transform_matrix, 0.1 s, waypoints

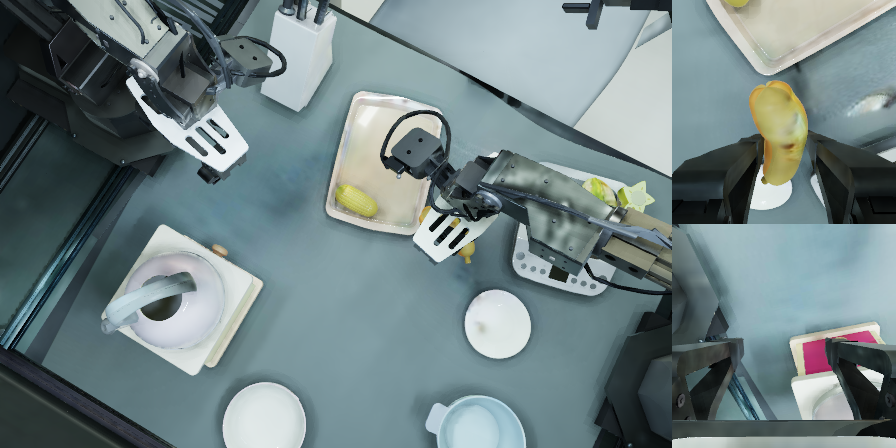R 51 -274 162, 14 -6 -99, 25 97 -2, 62. L -44 60 95, 0 0 -100, -97 26 0, 30. Camera 135 -18 766, -16 -9 -98, -48 87 -1
right matrix: -0.958 0.254 0.137 0.051 0.248 0.967 -0.057 -0.274 -0.147 -0.020 -0.989 0.162; gripper: 0.062
left matrix: -0.257 -0.966 0.000 -0.044 -0.966 0.257 0.002 0.060 -0.002 0.000 -1.000 0.095; gripper: 0.030

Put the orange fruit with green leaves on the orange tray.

right matrix: -0.957 0.255 0.138 0.051 0.248 0.966 -0.065 -0.273 -0.150 -0.028 -0.988 0.161
left matrix: -0.364 -0.932 0.000 -0.062 -0.932 0.364 0.001 0.023 -0.001 0.001 -1.000 0.096; gripper: 0.020
